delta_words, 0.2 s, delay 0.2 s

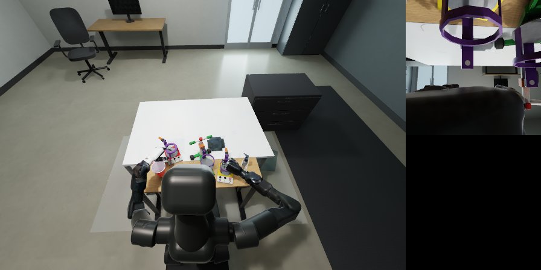R 175 976 567, -15 45 88, -99 0 -17, 57, tips -55 85 167, -60 158 180, -50 91 113, -69 94 108, -86 95 101. L -231 923 575, 60 77 21, 26 -44 86, 44, tips -5 113 152, -4 178 160, 16 107 102, 27 112 103, 43 113 105. Camera 1141, 0 78 63, 100 0 0

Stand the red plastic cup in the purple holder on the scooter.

R right 57 down 11 near 22 tipaway 3 cw 4 open 5t500501500i500500500 L left 45 down 20 near 28 cw 1 tipleft 14 open 6t500501500i500500500
